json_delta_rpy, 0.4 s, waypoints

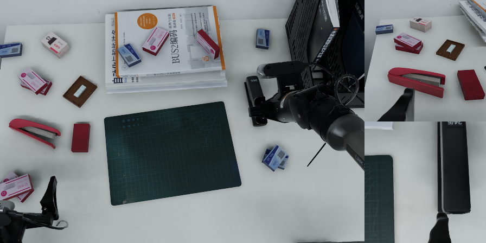R 332 -228 98, 39 3 -92, 9 -100 1, 61. L 168 278 157, 95 -5 -32, -6 -100 -3, 101. Camera -3 -10 854, 38 -2 -93, -3 -100 0

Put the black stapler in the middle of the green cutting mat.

{"right": {"position": {"x": 33.9, "y": 16.4, "z": -16.1}, "rotation": {"roll": -0.5, "pitch": 2.5, "yaw": -0.2}, "grip": 0.59}}
